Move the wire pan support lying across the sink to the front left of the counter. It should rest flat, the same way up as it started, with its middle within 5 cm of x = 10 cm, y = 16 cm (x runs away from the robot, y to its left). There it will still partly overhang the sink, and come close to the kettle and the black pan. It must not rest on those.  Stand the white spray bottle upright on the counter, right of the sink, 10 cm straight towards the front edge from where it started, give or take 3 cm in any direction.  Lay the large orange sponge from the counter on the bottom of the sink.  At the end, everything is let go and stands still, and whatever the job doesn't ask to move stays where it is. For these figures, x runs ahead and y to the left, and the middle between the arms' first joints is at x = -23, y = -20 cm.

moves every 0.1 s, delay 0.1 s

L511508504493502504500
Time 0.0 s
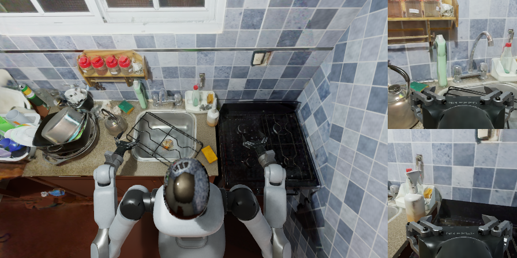C562 R588772391475528593596497527102e599778234 L412770390522525594597501477102e399776233

L522516507487504507500
L530514509486506509500e417431530
L529520507483506510500e413409541
L528521505483507510500
L527519504484506510500
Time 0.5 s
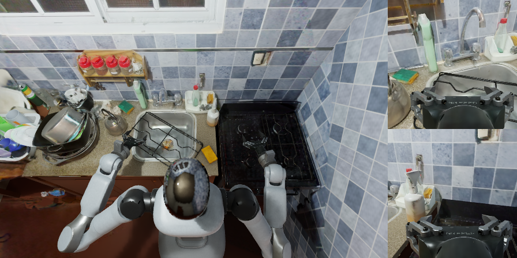C562 R588772391475528593596497527102e599778234 L423778393524550583595505470102e372753247

L524520503484505510492e465426570
L525520501485506511492
L524520500487504510475
L515511500492503507479
L517513498495500505486
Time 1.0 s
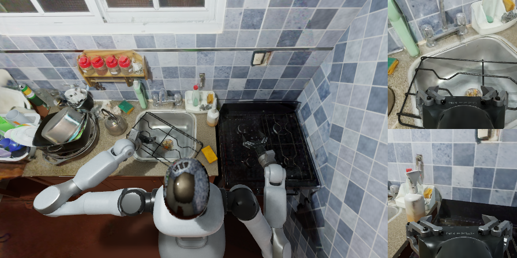C562 R588772391475528593596497527102e599778234 L436788394521573566591510460084e356721279

L510509499495498505500
L507501497494504504500
L506503496490505506481e514426535
L512509494487506508481e526401552
L504510495487504511487e536392555
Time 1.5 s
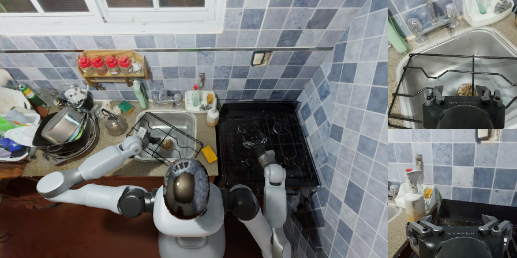C562 R588772391475528593596497527102e599778234 L445792392520579558589510456065e358713293

L486506500492500511500e533413533
L489503505496499508481
L505508497494500504481
L507505499496501504486
L505504500497501503500e527469517
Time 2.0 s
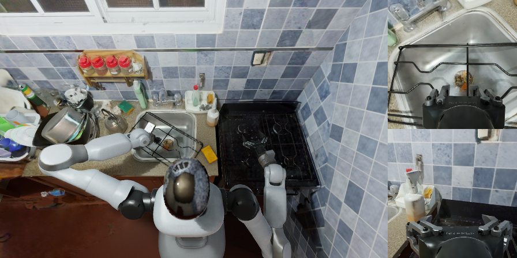C562 R588772391475528593596497527102e599778234 L446796390511589545586514452040e371682311

L505504499497501503500e530466516
L503503500497501504500
L504503499497501503500
L505503500497501502500e522481510
L503502500e517484506
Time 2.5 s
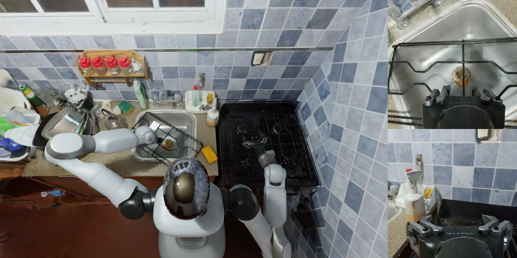C562 R588772391475528593596497527102e599778234 L449798389508592539585515449038e381672319

L499499502
hold
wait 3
L507508500
L514516500500501500500
L512522503500501500494
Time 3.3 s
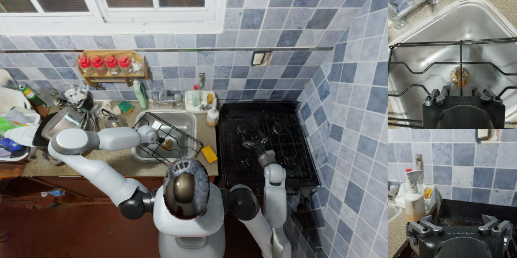C562 R588772391475528593596497527102e599778234 L451800390507592539585515449038e387669323

L506524508500500500494e517505523
L502524510500500500491e516506522
L501524510500500500494
L501521508
L501517507
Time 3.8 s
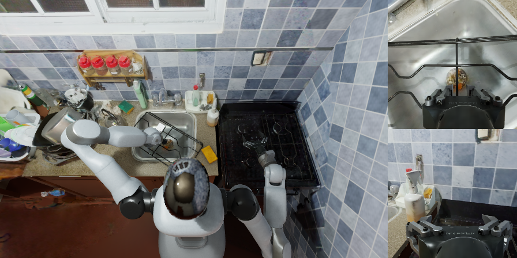C562 R588772391475528593596497527102e599778234 L454812393508592539584515448029e393672333

L502508504500501500472
L501502502500501500472
L501500501501500500482
L501500499500500500495
L501500499500500500495
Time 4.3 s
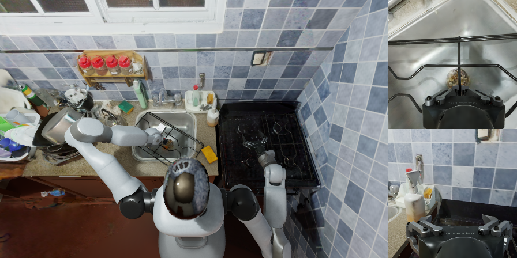C562 R588772391475528593596497527102e599778234 L454815395507592539584515448006e394674336

L501500499500500500495
L501494499
L501488499
L501480502
L501475506
L502482506
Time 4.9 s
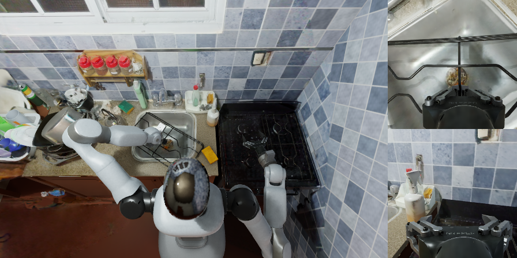C562 R588772391475528593596497527102e599778234 L454811393507592537584515448006e393672334

L502491505
L501496504
L501496505
L501496505
L501496505
L501496505
L501497504
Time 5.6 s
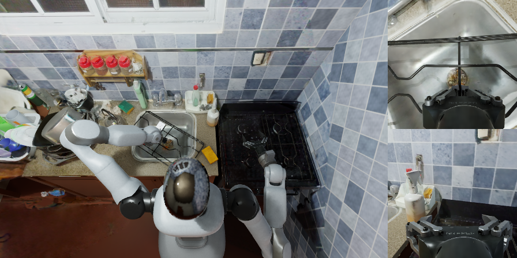C562 R588772391475528593596497527102e599778234 L454808393507592538584515448006e393670332

L500498503
hold
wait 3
L501500486500494500495
L503500472500488500495
L506502460499487500495
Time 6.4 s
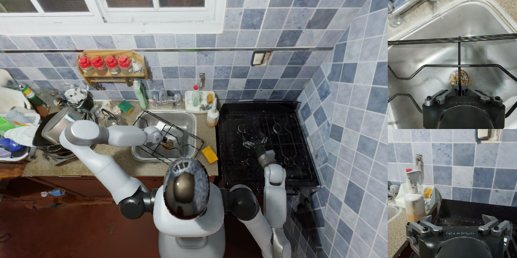C562 R588772391475528593596497527102e599778234 L454807392504591540588516455006e393670332

L507502458499487500495
L503502461499486500495
L501503460498485500495e498511508
L493504463498485500495e489516504
L488503467499486500495
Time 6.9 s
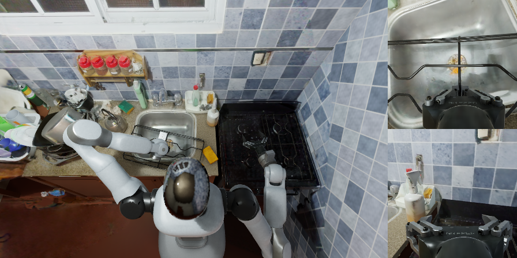C562 R588772391475528593596497527102e599778234 L454807375493591540597516481006e393671333

L478503475499491500495
L471504481498497500495e462518476
L466503489499498500495e455522467
L466504493499497500495
L467503496
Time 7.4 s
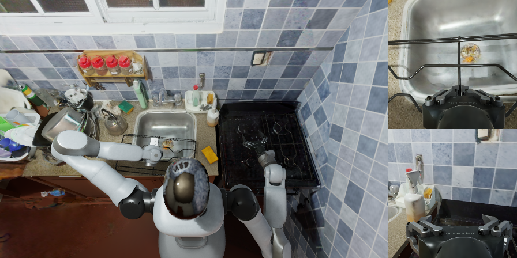C562 R588772391475528593596497527102e599778234 L441808367488591539599515494006e379679322

L467503497499498500495
L467503497499497499495e469521457
L466503497499497500495e470526454
L466503498
L469502499500498500495
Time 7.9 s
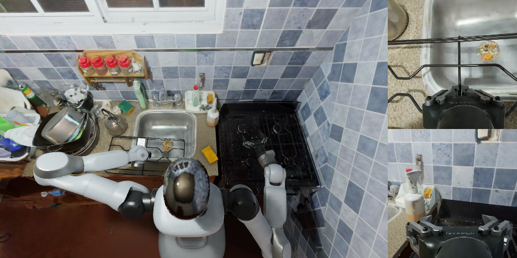C562 R588772391475528593596497527102e599778234 L424808366486592538599516497006e365687302

L481502499
L485503498499499499495
L485504498499499500495
L483504499
L487504499
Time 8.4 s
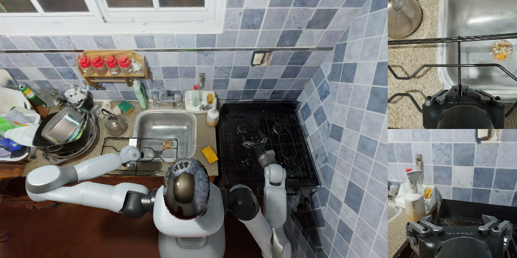C562 R588772391475528593596497527102e599778234 L413809366486592537599515500006e362690290

L493506498e503492500
L497508497e502497504
L499509497
L500509497
L501509497
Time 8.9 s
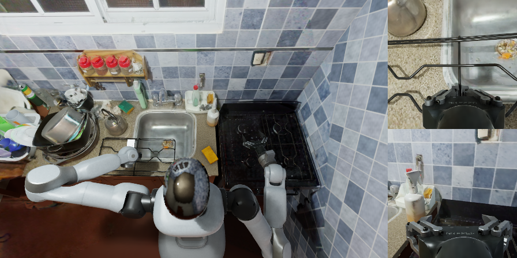C562 R588772391475528593596497527102e599778234 L410812366485592537599516501006e362689289

L501507498
L500504498499500500527
L500503498500500500527
L501503497499500500522
L502505493498500499506
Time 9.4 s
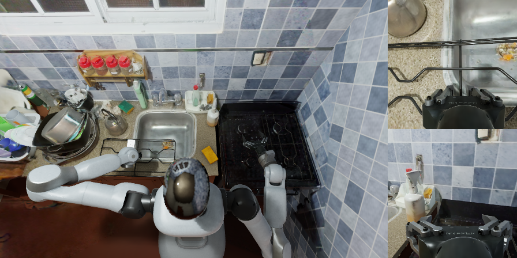C562 R588772391475528593596497527102e599778234 L410813367485591539599516501028e362691290

L502504493
L501504493
L502502495
L502502496
L501502497
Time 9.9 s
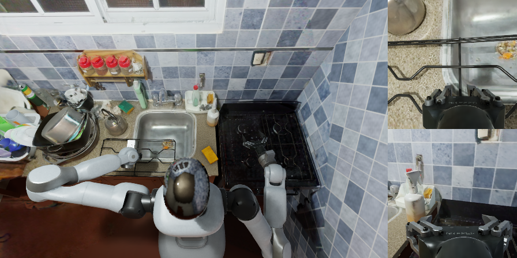C562 R588772391475528593596497527102e599778234 L410814366486591538599515501031e362691290

L500501498
hold
hold
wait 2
R489504507499499500500 L500487502
R477508514498497500500 L500475503
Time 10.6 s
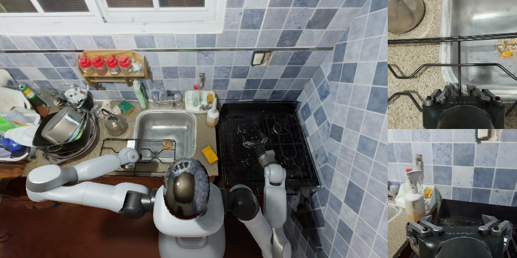C562 R587773391475528593596497527102e600778235 L410814365486592537599515501031e362689289

R469508518499495500500e527491517 L497468511505501501500
R469508518499496500500e531487518 L494468515510502500500
R471512516497496499500 L492470519513502500500
R471511516497495500500 L490472520515502500500
R482505512499497500500e522489516 L494483513510501500500
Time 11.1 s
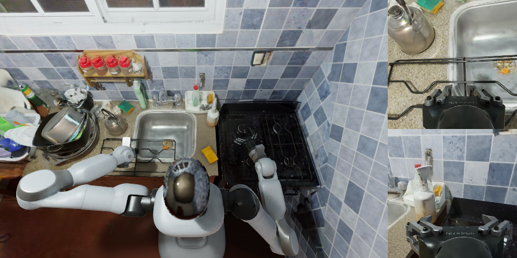C562 R574777399470531590594498533102e609776243 L408798373487585551599515501031e367678281

R482506512499498500500e526484518 L497495502
R476511514498497499500
R470512517498495500500
R471510518498496500500e521492534
R473510518498496500500e523489536
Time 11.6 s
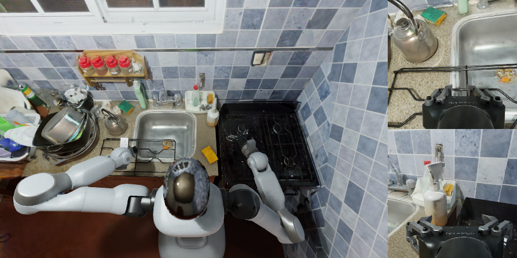C562 R562781406465533588593499538102e618774256 L407796375487582556599515501031e368675277

R471510517498495499500
R475510517498497499500
R478507515498497500500e509497530
R482505512e511491526
R492503507
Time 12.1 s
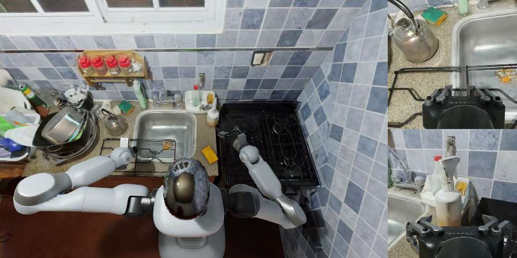C562 R549786413460536584590501543102e623772271 L407795375487582556599515501031e368675277

R492504505500499499500
R493504506499499499500e507492514
R492504506e509490515
R494502506500499499500
R494502504
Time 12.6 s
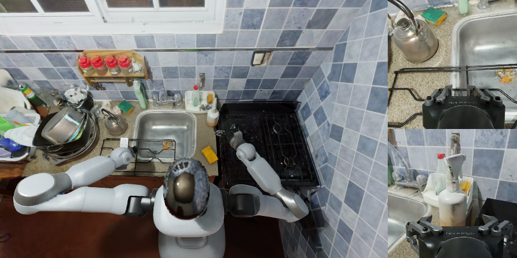C562 R544787415459537583590500544102e626769278 L407795375487582556599515501031e368675277

R495502505500499500500e505494510
R494502504e506491511
R496503504
R497502502
R500501502e502497503
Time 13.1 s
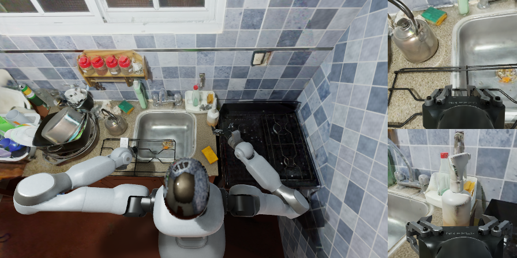C562 R541788417458538582589500546102e627767282 L407795375487582556599515501031e368675277

Re502496502
hold
hold
hold
R497504511
R492509521
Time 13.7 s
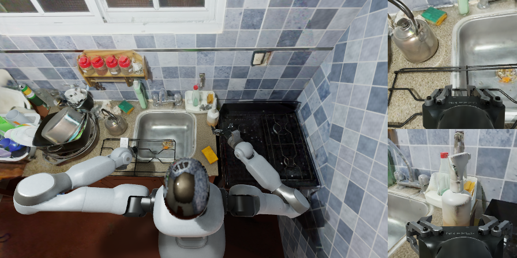C562 R541789418458538583589500545102e627768284 L407795375487582556599515501031e368675277

R488511525
R488511526e491509527
R489511525e494504527
R491509522
R493507515
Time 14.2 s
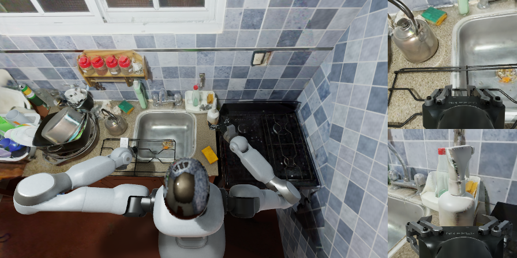C562 R536794429458538583589500545102e622773295 L407795375487582556599515501031e368675277

R494505512
R494505511e499498513
R494504509e501495513
R498502505499499500460
R501501502499499500460
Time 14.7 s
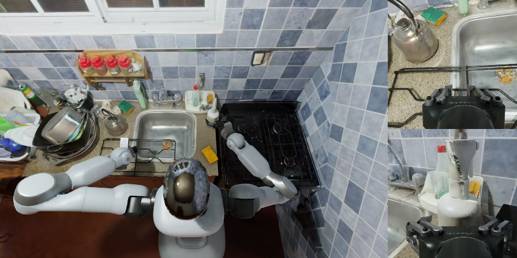C562 R533796435458538582589500546098e620774301 L407795375487582556599515501031e368675277

R501500500500500500467
R500501500500500500483
R500501500500500500483
R499501499500500500483
R499493498
R499485496
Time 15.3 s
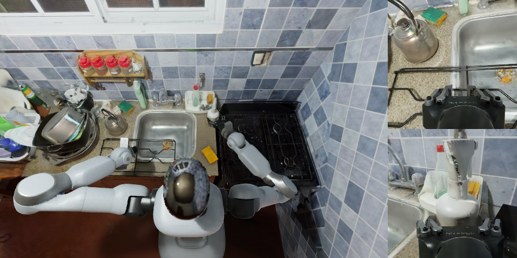C562 R533796435457538582589501546078e620773301 L407795375487582556599515501031e368675277

R499485497
R500487501
R500492502
R500493502
R500492502
R500492502
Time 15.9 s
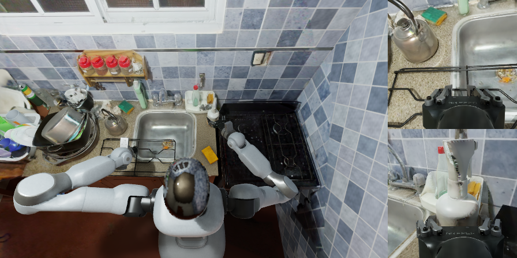C562 R533794434457539582589501546078e621773301 L407795375487582556599515501031e368675277

R500494501
R500497501
hold
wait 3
R498500488
R496500476
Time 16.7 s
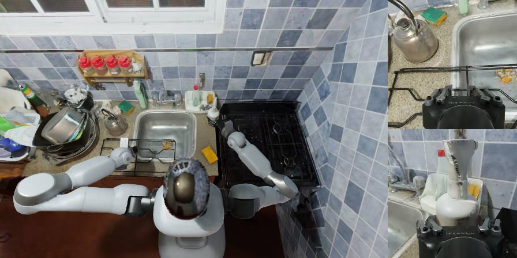C562 R533792434458538582589500546078e621772300 L407795375487582556599515501031e368675277

R493502467
R493503466
R494502467e514484483
R495502470e513483486
R495504479
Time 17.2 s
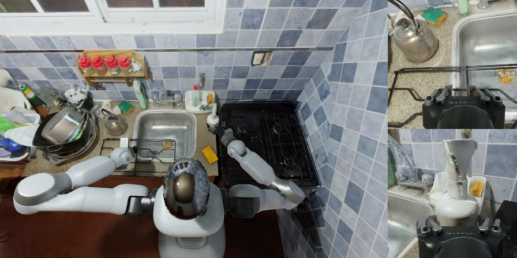C562 R532791420458537583589500545078e626768293 L407795375487582556599515501031e368675277

R495506482
R497506483
R497505484
R497504487
R498504491
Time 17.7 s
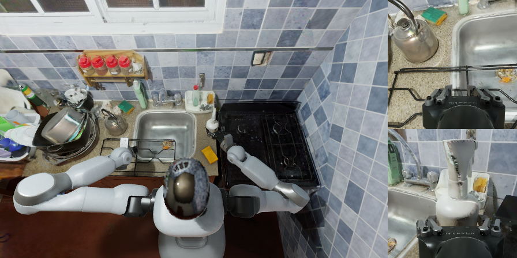C562 R531792412457538582589501546078e629764289 L407795375487582556599515501031e368675277

R499507494
R500509496
R500512496
R500512497
R500510498499500500524
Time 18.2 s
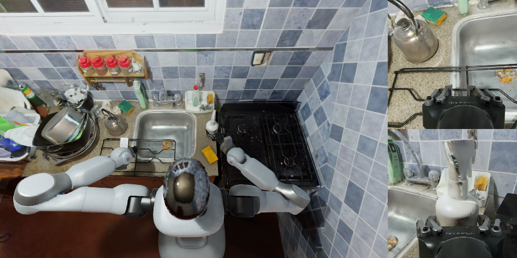C562 R531794410457537582589500546078e629764287 L407795375487582556599515501031e368675277

R500508498499500500524
R499507498499500500520
R500508497498500499507
R500508497
R500508498
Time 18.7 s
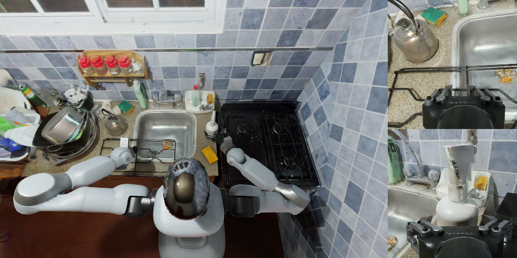C562 R531794411457537583589500546101e629764287 L407795375487582556599515501031e368675277

R499507498
R500506498
R500504499
R501503499
R500502499
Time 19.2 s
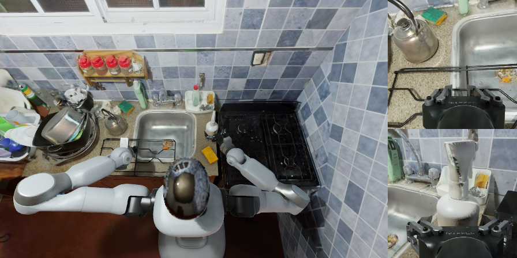C562 R530795410457538582589500546101e629764287 L407795375487582556599515501031e368675277

hold
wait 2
R505495488495499498500
R511489476490498495500
R512480472490498493500
R510479471490498493500
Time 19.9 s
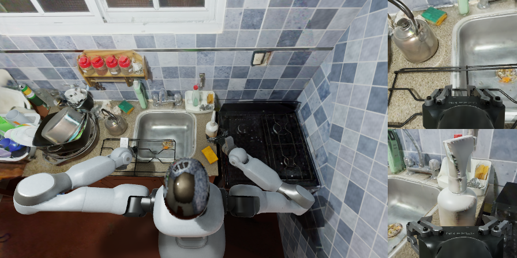C562 R534796403459549577588502547101e632758287 L407795375487582556599515501031e368675277

R504486470488497492500e512470507
R501492472487497491500e509473518
R496499472486496491495
R494503472485496491495
R496505473485497490493
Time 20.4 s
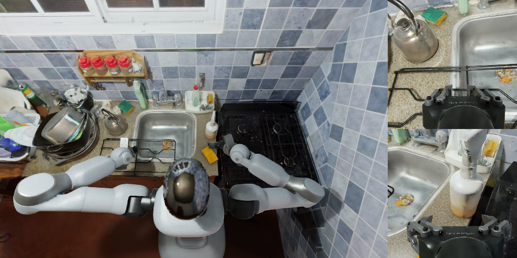C562 R535795387464573558586503550099e637742294 L407795375487582556599515501031e368675277

R496507470484497489500e499443547
R496507470484497489495e494446547
R497507473485497489500e491452543
R500504481489497491500e490463534
R501500494496498495500
